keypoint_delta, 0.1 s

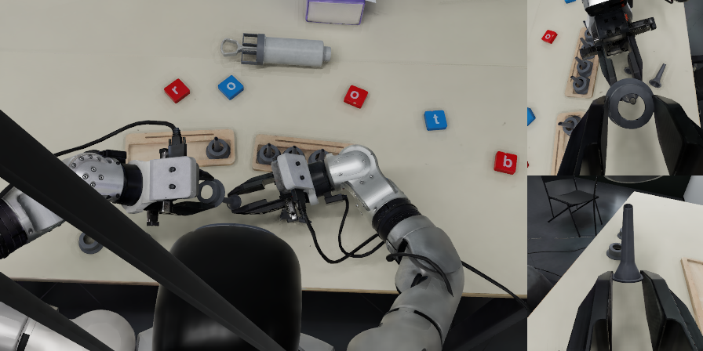R -36 866 343, -96 18 -23, -25 -13 96, 21. L -75 792 327, 77 62 15, 0 24 -97, 32. Camera 955, 0 91 40, 100 0 0

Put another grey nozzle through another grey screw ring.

R498498499498496511503498491 L501501499501497509502503486
